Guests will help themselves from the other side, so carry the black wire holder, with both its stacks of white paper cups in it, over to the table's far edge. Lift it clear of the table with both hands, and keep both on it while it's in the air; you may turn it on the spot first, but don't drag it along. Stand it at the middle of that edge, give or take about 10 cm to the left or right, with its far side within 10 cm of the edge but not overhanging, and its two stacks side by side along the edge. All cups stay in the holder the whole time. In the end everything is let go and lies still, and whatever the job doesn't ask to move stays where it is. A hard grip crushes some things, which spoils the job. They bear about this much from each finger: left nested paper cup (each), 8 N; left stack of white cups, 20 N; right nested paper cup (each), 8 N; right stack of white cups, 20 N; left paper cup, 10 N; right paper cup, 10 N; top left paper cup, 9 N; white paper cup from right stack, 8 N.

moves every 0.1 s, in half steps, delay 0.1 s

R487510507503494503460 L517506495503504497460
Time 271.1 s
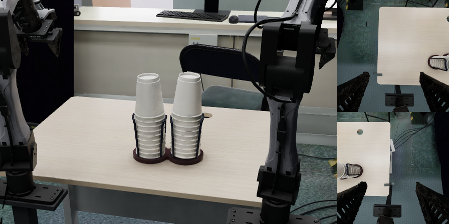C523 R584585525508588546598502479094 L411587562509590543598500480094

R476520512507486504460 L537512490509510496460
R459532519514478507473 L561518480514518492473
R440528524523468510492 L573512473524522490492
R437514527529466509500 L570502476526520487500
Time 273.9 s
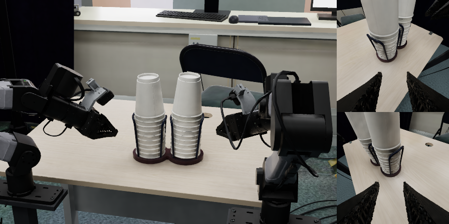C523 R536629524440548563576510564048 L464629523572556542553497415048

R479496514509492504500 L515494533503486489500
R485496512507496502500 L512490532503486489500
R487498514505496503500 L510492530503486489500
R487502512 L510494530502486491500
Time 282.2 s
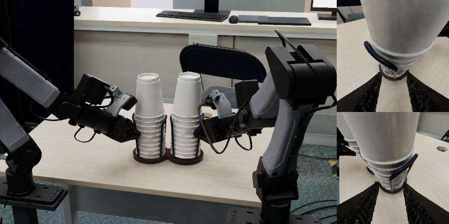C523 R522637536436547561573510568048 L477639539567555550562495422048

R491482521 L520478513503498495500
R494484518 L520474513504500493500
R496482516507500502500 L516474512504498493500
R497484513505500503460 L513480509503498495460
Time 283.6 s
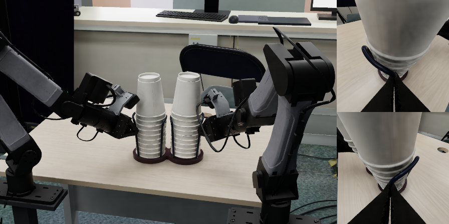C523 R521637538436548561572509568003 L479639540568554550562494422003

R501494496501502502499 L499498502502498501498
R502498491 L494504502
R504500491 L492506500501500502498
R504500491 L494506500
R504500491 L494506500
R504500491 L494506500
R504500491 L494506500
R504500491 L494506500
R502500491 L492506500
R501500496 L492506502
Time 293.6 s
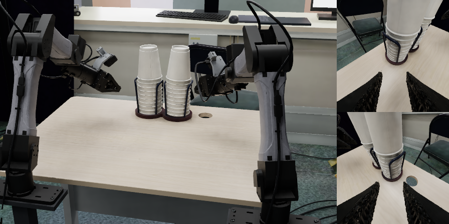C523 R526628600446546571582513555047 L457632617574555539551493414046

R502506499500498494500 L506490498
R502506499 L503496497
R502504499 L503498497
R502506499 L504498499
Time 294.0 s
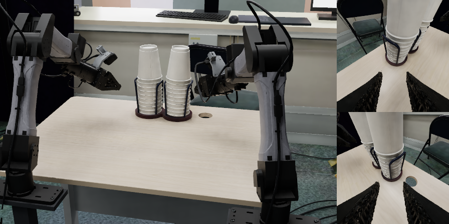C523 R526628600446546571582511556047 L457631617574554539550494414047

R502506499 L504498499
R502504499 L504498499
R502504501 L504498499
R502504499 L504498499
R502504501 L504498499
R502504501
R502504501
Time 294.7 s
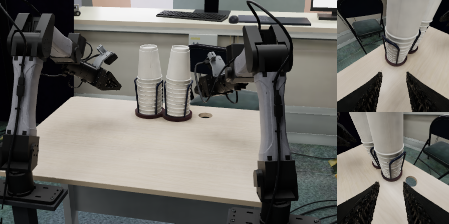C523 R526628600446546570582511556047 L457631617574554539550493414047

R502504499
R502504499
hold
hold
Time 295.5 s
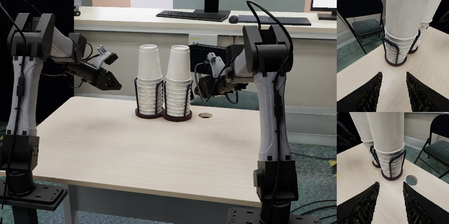C523 R526629599446547570582511556047 L457631617575554539550493414047

R501498504
R501496504
R501496504
R502496506
R502496506
R502496506
R501498504
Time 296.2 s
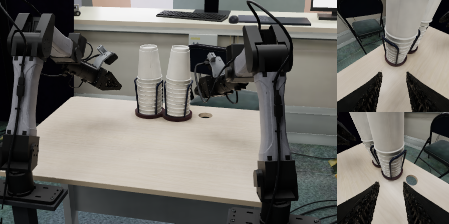C523 R526629599446547570582511556047 L457631617575554539550493414047

R501498504
R501498504
R501500504
R503498503
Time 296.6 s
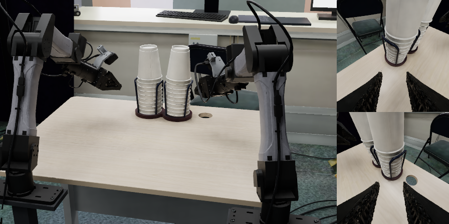C523 R526629599446547570582511556047 L457631617575554539550493414047

R503500503
R501500504
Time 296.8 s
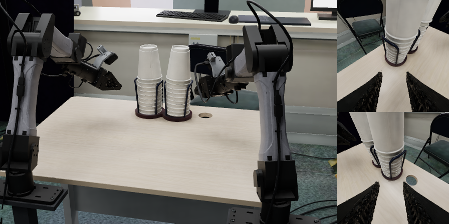C523 R526629599446547570582511556047 L457631617575554539550493414047

done
